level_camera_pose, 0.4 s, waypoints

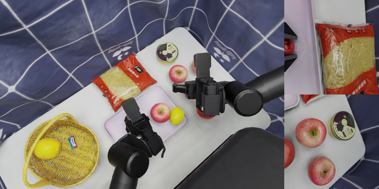R 182 731 286, -8 83 54, 99 2 12, 107. L -41 811 169, -30 81 50, 86 1 51, 26. Camera 832, 0 95 31, 100 0 0
R545683322492583554599502512107 L490703292470581550586501551026

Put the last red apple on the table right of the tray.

R540683313482583553596502529106 L490695293470581551586500551010
